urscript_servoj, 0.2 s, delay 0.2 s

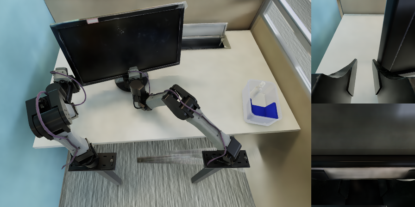R joints 52 158 104 52 37 0, 492 153 29, 97 26 -2, 26 -97 2, 52. L joints 27 93 24 65 22 2, 390 441 138, 99 9 -6, 9 -100 -1, 33. Camera -193 39 870, 51 -3 -86, -2 -100 2
servoj([0.9071, 2.7534, 1.8209, 0.9072, 0.6434, 0.0000]) # right
rq_move(102) # right
servoj([0.4790, 1.6232, 0.4181, 1.1413, 0.3849, 0.0330]) # left
rq_move(159) # left

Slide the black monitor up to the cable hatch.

servoj([0.9324, 2.7271, 1.8482, 0.9139, 0.6910, -0.0253]) # right
rq_move(223) # right
servoj([0.4425, 1.6690, 0.4511, 1.1263, 0.4849, 0.0196]) # left
rq_move(154) # left
